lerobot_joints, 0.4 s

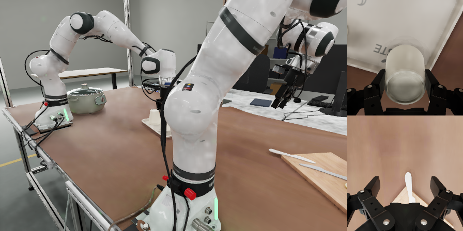R joints -62 29 61 -107 -8 109 -85, 558 -540 208, -20 31 -93, 98 -2 -21, 88. L joints -49 37 -12 -95 6 131 -69, 351 -60 92, -4 -2 -100, 11 -99 2, 61. Camera -379 -819 469, 68 66 -33, 70 -72 0
{"right_j1.pos": -62.3, "right_j2.pos": 29.4, "right_j3.pos": 60.8, "right_j4.pos": -106.6, "right_j5.pos": -7.8, "right_j6.pos": 108.6, "right_j7.pos": -85.4, "right_grip.pos": 100, "left_j1.pos": -49.4, "left_j2.pos": 37.2, "left_j3.pos": -11.9, "left_j4.pos": -94.9, "left_j5.pos": 6.3, "left_j6.pos": 131.1, "left_j7.pos": -69.0, "left_grip.pos": 69}

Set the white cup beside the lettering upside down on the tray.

{"right_j1.pos": -65.1, "right_j2.pos": 25.3, "right_j3.pos": 59.1, "right_j4.pos": -113.8, "right_j5.pos": -14.6, "right_j6.pos": 117.2, "right_j7.pos": -91.2, "right_grip.pos": 54, "left_j1.pos": -51.0, "left_j2.pos": 40.2, "left_j3.pos": -10.3, "left_j4.pos": -93.4, "left_j5.pos": 8.7, "left_j6.pos": 132.9, "left_j7.pos": -70.3, "left_grip.pos": 24}
